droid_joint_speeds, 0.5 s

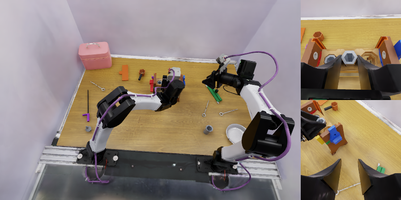R joints -9 85 64 -16 -52 -31, 397 -243 204, 61 70 -37, 75 -66 0, 39. L joints -54 118 77 24 -55 -12, 419 -44 142, 98 3 -17, 2 -100 -5, 35. Camera -171 36 843, 54 2 -84, 6 -100 2

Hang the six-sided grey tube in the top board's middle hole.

[0.00, 0.00, 0.00, 0.00, 0.00, 0.00, 0.54, -0.02, -0.07, 0.01, -0.09, -0.02, -0.01, 0.42]
